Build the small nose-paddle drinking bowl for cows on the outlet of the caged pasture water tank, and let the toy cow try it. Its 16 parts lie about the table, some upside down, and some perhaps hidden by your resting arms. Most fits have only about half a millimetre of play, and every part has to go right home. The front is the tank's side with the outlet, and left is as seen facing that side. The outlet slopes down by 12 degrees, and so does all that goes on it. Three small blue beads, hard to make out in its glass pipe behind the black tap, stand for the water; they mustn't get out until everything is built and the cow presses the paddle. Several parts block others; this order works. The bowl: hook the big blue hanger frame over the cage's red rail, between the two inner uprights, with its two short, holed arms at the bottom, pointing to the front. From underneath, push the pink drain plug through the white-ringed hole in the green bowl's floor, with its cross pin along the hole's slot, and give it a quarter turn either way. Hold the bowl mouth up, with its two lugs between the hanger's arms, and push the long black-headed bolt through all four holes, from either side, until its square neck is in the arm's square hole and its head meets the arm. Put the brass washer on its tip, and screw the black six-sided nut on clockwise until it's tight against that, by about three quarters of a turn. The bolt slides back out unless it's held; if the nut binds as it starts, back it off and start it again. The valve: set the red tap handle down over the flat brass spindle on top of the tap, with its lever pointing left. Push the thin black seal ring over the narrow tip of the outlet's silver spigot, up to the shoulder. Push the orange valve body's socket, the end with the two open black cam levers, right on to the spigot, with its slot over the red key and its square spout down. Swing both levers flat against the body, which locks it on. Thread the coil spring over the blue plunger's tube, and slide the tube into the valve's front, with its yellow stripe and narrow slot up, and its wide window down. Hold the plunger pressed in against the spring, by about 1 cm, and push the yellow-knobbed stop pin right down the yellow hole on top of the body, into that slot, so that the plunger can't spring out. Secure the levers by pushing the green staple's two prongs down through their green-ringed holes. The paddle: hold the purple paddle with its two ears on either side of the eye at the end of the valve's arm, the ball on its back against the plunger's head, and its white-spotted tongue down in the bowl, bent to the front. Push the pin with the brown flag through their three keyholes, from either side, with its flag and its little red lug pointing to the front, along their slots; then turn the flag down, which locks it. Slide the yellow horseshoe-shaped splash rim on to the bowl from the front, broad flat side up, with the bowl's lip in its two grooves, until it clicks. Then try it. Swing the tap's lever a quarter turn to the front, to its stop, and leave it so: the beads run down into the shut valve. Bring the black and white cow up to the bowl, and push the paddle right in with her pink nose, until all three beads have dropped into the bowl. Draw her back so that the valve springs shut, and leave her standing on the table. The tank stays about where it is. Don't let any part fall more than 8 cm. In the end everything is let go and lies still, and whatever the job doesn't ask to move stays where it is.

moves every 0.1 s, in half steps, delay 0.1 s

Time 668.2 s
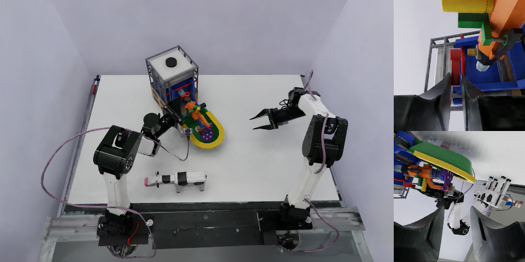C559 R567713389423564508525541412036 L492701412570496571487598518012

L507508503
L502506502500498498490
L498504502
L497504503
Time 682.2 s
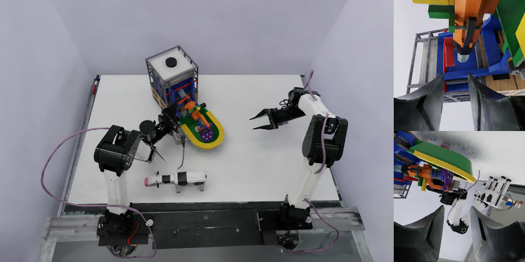C559 R567713389423564508525541412036 L487709408569499572487598515033

hold
L502506500
L502506500
L502506500
L500506500
L500506500
L502506500
L502506500
L500506500
L493502497483502498500
L487498495470506492500
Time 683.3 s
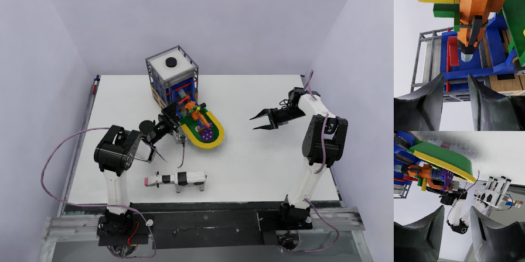C559 R567713389423564508525541412036 L486709408569499572487598515033

L482490492456504487494
L481486490449504483494
L491502488441502482492
L499518488434500482500
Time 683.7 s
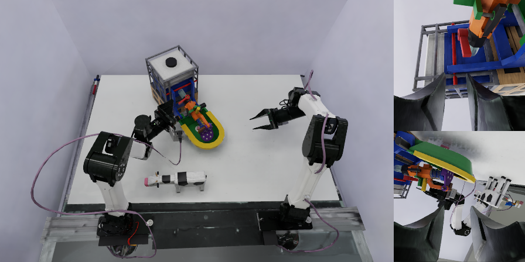C559 R567713389423564508525541412036 L483701407570504572493600501027

L502528489433496482493
L502530489431494483500
L504528489431490485494
L502526489431486485500
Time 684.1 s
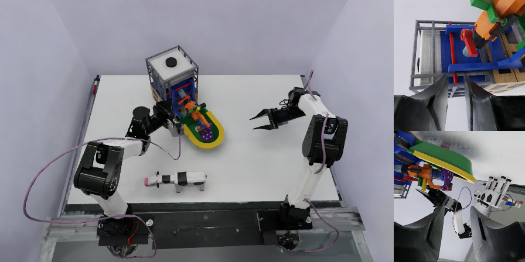C559 R567713389423564508525541412036 L483699407569516570501597476020

L504524489431482487494
L507526486432480488495
L509526484432478490493
L508526482435474492500
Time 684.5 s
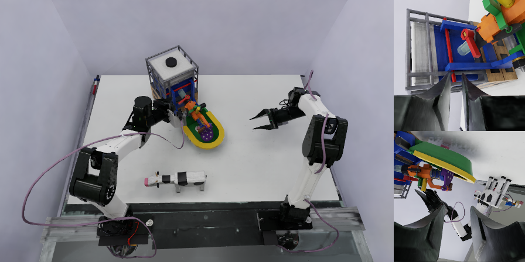C559 R567713389423564508525541412036 L484697408565530570510588454012

L506526480436472496500
L506524480436470498500
L504524483438468499500
L503532485437466504500
